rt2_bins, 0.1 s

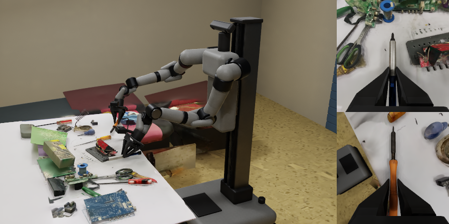R 495 -364 23, 28 44 -85, 85 -52 1, 19. L 595 86 41, 63 3 -77, 4 -100 0, 16. Base. Camera 1056 1619 830, -38 -86 -34, -91 41 0

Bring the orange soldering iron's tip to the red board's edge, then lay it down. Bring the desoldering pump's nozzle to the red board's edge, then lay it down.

0 128 128 128 128 128 128 254 128 128 126 128 128 129 255 128 128 128
